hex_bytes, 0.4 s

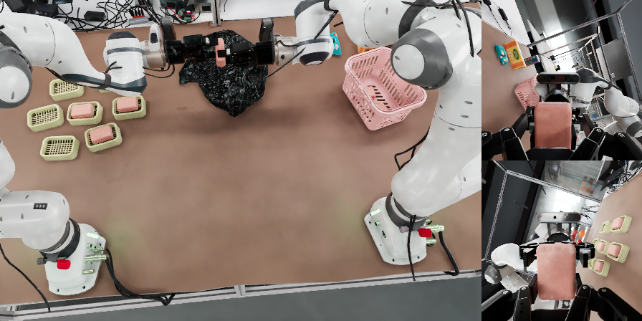R -80 821 780, -99 -1 -11, -5 94 34, 54. L -89 808 810, 99 0 12, 4 -94 -33, 84. Camera 1116, -2 90 45, 100 2 0

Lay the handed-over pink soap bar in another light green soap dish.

8037FA800800800800D967FD7FE802800800800157
